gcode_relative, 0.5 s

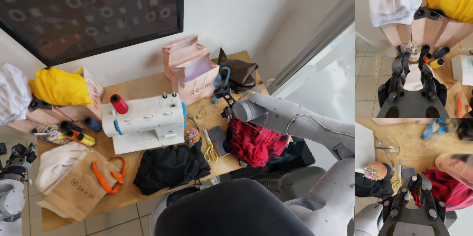R 435 -296 178, 30 5 -95, 14 -99 -1, 12. L 511 568 272, 87 -1 -49, -1 -100 1, 21. Camera 213 23 1015, 30 -10 -95, -29 -96 0

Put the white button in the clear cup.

T1 G91 G1 X25.2 Y43.1 Z-27.1 A0.0 B-1.0 C5.9 S0.0
T2 G91 G1 X0.0 Y0.0 Z0.0 A0.0 B0.0 C0.0 S22.0
